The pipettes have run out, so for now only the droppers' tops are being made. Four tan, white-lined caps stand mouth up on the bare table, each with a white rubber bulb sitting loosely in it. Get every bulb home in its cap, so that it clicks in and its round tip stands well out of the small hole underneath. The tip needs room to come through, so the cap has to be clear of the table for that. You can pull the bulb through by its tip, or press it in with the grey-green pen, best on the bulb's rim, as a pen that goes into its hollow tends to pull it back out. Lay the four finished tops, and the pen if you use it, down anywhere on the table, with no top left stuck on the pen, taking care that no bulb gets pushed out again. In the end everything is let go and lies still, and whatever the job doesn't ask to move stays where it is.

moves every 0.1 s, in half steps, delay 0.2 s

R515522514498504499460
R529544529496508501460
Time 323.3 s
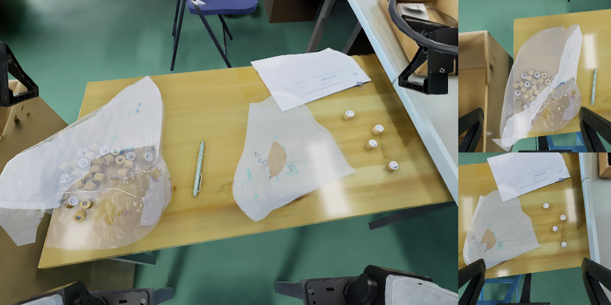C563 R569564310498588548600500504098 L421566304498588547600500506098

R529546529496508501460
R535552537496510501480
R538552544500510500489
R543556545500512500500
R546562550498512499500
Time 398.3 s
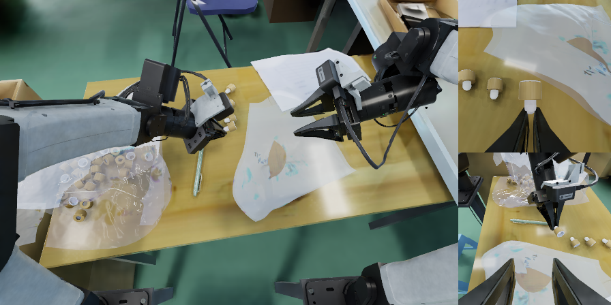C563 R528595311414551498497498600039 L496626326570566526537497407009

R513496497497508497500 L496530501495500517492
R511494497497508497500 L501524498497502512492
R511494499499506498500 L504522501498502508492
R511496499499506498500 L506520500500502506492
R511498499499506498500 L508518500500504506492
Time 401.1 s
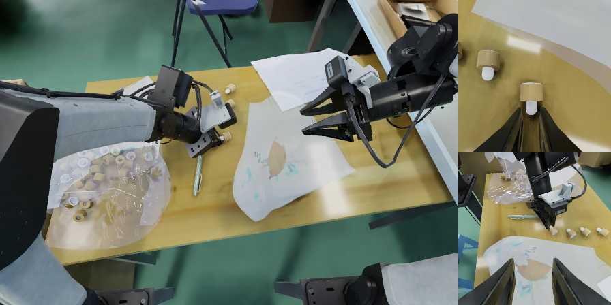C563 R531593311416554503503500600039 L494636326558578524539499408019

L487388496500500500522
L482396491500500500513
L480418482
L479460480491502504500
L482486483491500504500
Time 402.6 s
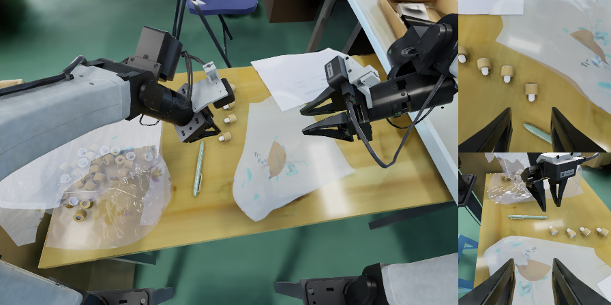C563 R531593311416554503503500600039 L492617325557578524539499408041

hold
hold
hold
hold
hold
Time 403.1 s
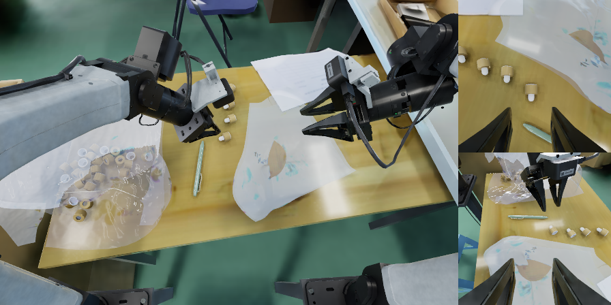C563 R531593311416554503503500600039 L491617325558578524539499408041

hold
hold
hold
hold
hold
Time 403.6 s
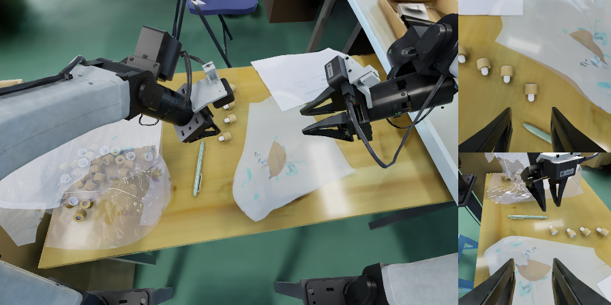C563 R531593311416554503503500600039 L491617325558578524539499408041

hold
hold
hold
hold
hold
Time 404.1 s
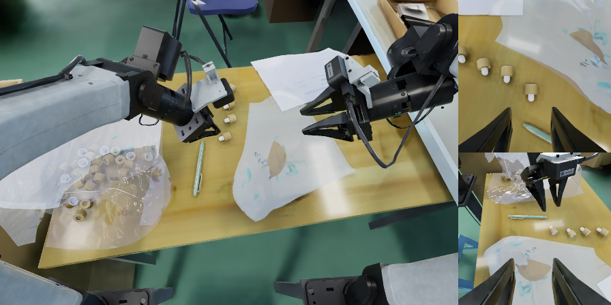C563 R531593311416554503503500600039 L491617325558578524539499408041

done
